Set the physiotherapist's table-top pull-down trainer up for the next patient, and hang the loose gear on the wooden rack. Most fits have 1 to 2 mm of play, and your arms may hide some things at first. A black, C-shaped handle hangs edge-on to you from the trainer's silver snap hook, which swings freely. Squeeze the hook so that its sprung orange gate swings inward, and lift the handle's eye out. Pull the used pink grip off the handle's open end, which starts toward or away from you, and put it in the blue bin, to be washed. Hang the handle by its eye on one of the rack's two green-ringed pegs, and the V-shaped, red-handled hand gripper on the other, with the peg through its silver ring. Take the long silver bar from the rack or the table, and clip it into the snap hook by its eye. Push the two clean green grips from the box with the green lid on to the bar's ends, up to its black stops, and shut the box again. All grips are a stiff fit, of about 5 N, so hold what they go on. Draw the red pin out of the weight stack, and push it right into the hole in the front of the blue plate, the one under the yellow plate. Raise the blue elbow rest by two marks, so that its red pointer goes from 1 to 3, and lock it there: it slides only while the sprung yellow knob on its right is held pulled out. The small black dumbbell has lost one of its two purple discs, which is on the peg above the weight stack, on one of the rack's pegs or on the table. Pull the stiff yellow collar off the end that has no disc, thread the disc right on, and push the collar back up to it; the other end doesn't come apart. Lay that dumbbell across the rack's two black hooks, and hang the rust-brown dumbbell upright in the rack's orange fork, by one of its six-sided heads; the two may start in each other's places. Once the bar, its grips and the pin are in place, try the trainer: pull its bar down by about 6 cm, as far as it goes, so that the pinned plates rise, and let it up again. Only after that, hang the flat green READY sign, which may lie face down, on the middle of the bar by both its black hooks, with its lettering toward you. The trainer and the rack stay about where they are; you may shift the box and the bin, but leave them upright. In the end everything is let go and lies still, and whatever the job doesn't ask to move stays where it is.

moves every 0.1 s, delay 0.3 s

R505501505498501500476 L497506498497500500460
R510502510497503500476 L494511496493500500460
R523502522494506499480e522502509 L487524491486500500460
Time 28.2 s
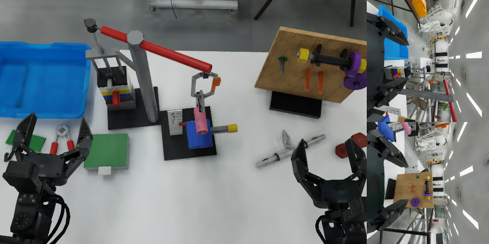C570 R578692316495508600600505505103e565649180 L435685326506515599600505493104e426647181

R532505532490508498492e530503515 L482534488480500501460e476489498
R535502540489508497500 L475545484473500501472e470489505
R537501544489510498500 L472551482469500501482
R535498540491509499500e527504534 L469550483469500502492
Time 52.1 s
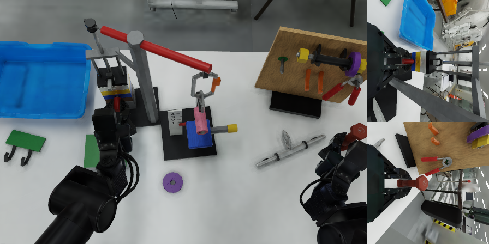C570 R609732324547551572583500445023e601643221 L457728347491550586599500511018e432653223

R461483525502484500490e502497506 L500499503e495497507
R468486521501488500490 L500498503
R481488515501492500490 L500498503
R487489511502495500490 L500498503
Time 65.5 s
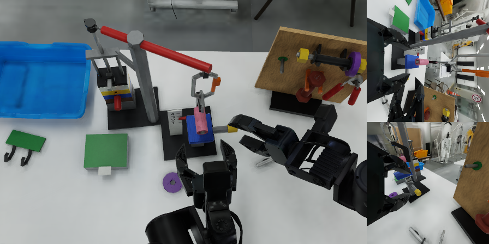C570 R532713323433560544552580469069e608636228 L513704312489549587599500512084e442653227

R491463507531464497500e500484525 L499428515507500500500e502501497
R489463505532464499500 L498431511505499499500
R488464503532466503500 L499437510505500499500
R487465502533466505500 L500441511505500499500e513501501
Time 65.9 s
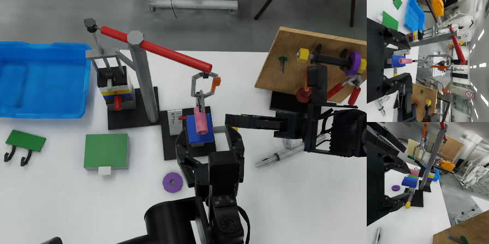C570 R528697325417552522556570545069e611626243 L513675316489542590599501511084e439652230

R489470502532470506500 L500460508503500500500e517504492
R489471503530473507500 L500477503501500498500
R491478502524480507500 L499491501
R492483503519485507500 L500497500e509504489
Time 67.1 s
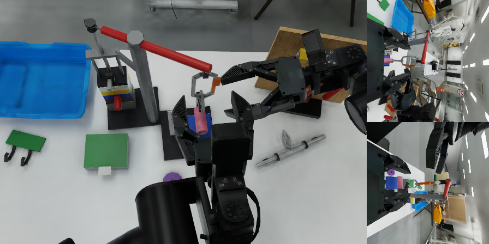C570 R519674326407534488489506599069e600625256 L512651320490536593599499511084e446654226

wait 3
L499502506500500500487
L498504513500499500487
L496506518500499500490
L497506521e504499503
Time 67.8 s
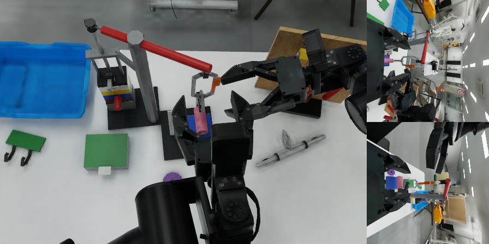C570 R520674326407534488490506599069e600625256 L513651320490536593599499511082e446654226

L496505518e504500502
L497505512
L499504506500500501460
L499500503501500500460
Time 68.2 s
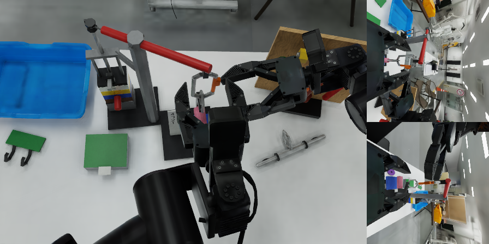C570 R520674326407534488490506599069e600625256 L512653327490536593599499511072e447653228

L500499501501500500466
L500498501500499500482
L500498501500500500483
L500498501501500500483
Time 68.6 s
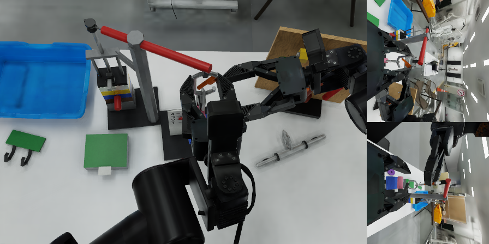C570 R520674326407534488490506599069e600625256 L511655329490536593599500511047e447653228

hold
hold
hold
hold
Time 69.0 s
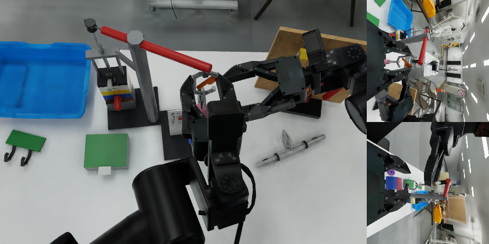C570 R520674326407534488490506599069e600625256 L511655329489536593599500512047e447653228

hold
hold
hold
hold
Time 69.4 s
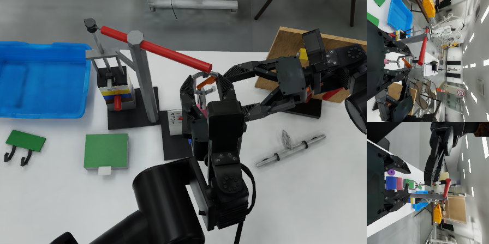C570 R520674326407534488490506599069e600625256 L511655329489536593599500512047e447653228

hold
R492503501499500500490
R485506502499499500490
R477508502499498500492
R474510501
R478507499
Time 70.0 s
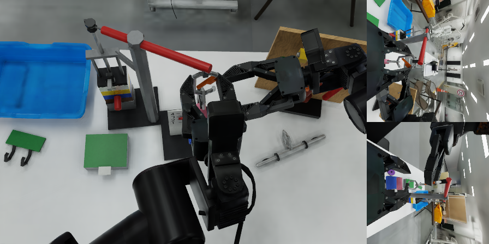C570 R517675327407534488490507599062e597625257 L511655329489536593599500512047e447653228

R484505497
R492503498500499500467
R496502498500499500467
R498501499500500500475
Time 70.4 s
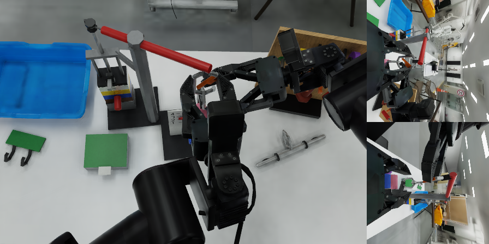C570 R510678328407534487489507599059e592627260 L511655329489536593599500512047e447653228

R498501499500500500487
R498501499500500500487
R499501499500500500487
hold
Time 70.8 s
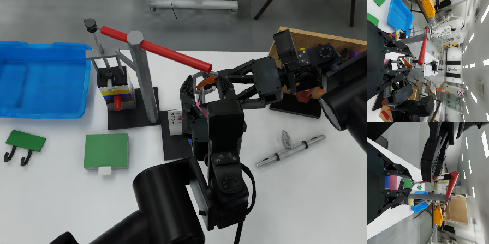C570 R509678327407534486488507599040e592627260 L511655329489535593599500512047e447653228

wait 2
R501491498
R502482498
R504477499
R505477501
R504484502
R503492503
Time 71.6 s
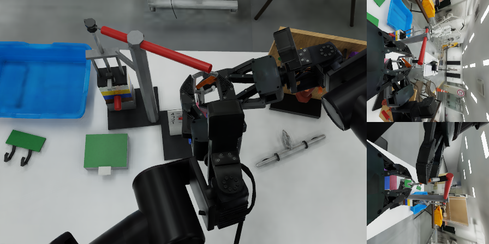C570 R509675326407535486488508599040e594626259 L511655329489535593599500512047e447653228

R502496503
R502496503
R502496503
R502496503
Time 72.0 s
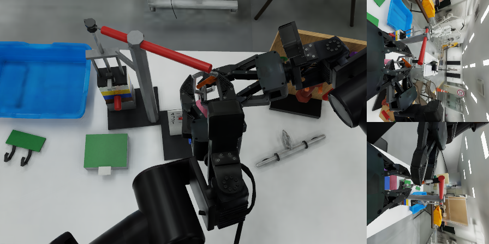C570 R509671326407535486488508599040e598624258 L511655329489535593599500512047e447653228

R501497502
hold
hold
hold
R505500501
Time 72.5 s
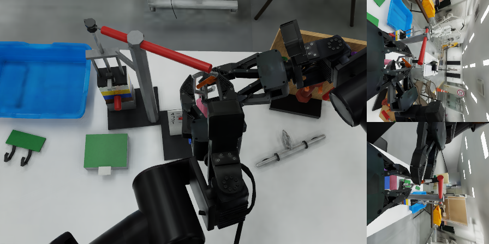C570 R510670327407535486488507599040e598624258 L511655329489535593599500512047e447653228

R509500501
R515500503
R518500503
R523500504
R527499505
R522500505
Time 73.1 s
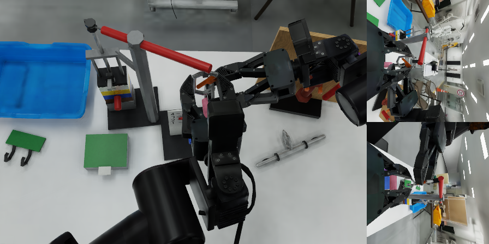C570 R514670327407534486488508599040e599623258 L511655329489535593599500512047e447653228

R515500504
R506500501
R502500501
hold
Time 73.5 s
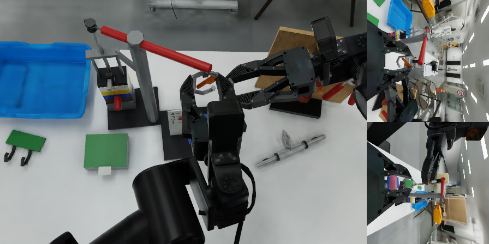C570 R523669328407535486488508599040e600622258 L511655329489535593599500512047e447653228

hold
L500500500500500500523
L500500500500500500523
L500501500499500500519
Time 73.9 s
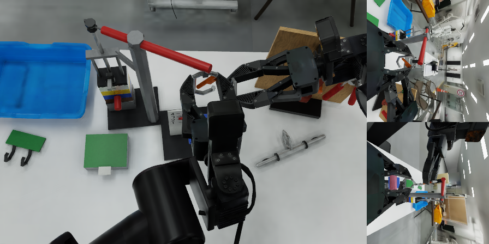C570 R524669328407535486488508599040e601622258 L511655329489535593599500512047e447653228

L498511498497500502506
L498511498
L499508499
L499505499
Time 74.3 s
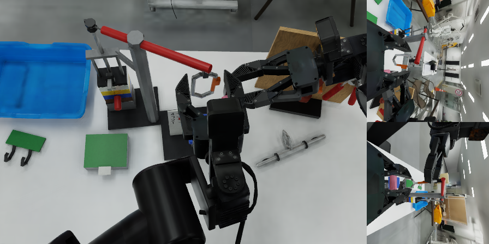C570 R524669328407535486488507599040e601622258 L512652330490534593599499512068e447653229

L499503499
L499502499
hold
hold
